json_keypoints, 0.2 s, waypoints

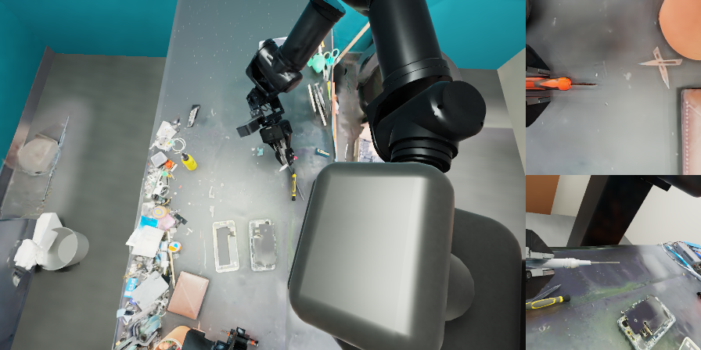R 188 -258 152, -59 62 -52, 72 11 -69, 9. L 174 281 25, 0 0 -100, 0 -100 0, 21. Camera 178 26 897, 9 -28 -96, -95 -30 0
{"right": {"points": [259.0, -332.5, 213.9, 177.5, -259.6, 162.1, 198.6, -256.4, 141.9]}, "left": {"points": [173.8, 280.3, 144.8, 173.7, 260.1, 24.7, 173.8, 301.0, 24.8]}}

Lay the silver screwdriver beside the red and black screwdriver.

{"right": {"points": [257.7, -319.9, 210.9, 180.7, -244.0, 158.0, 194.9, -242.0, 144.0]}, "left": {"points": [175.1, 281.0, 151.9, 175.9, 259.3, 32.1, 176.0, 301.1, 31.8]}}
